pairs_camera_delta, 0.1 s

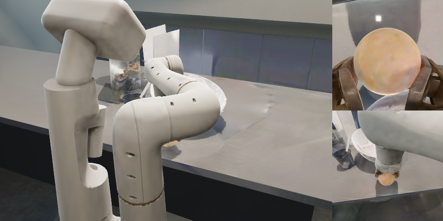R 12 88 1274, 6 82 57, -82 -29 50, 79. Camera 645, 0 -92 -40

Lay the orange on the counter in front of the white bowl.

position x=-2 y=+1 z=+6 rotation rx=+0.8 ry=-0.2 rz=+0.2 grip=-40
